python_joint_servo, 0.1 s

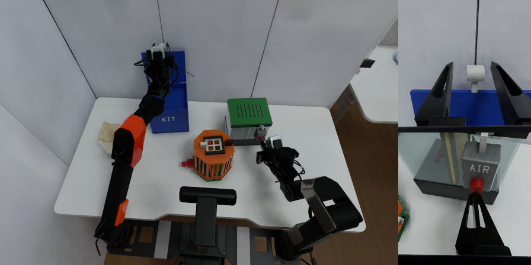R joints 17 92 -19 -53 0 0, 355 -223 107, 90 27 -35, 29 -96 0, 0. L joints -20 134 -124 -27 27 7, 610 196 362, 96 14 24, 14 -99 1, 45. Camera -150 5 933, 55 3 -84, 6 -100 0
right.servo_j([0.290, 1.614, -0.338, -0.923, 0.003, 0.001])
right.gripper.move(0.000)
left.servo_j([-0.354, 2.330, -2.166, -0.475, 0.472, 0.115])
left.gripper.move(0.045)

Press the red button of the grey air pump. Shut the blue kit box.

right.servo_j([0.279, 1.640, -0.372, -0.913, 0.007, -0.009])
left.servo_j([-0.353, 2.343, -2.175, -0.460, 0.458, 0.114])
left.gripper.move(0.000)
